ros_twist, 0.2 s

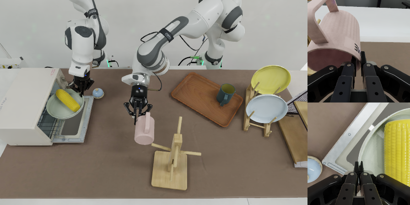R 433 -406 119, 22 -25 -94, 61 -72 33, 4. L 642 -105 179, 94 -8 -34, -6 -100 5, 10. Camera 1049 -55 881, -59 3 -81, 2 100 2

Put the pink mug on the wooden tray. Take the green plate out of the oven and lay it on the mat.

right_twist: {linear: {x: 0.004, y: 0.143, z: -0.002}, angular: {x: 0.00, y: -0.01, z: 0.00}}
right_gripper: {position: 0.000}
left_twist: {linear: {x: -0.123, y: 0.077, z: -0.004}, angular: {x: -0.03, y: 0.44, z: 0.12}}
left_gripper: {position: 0.000}
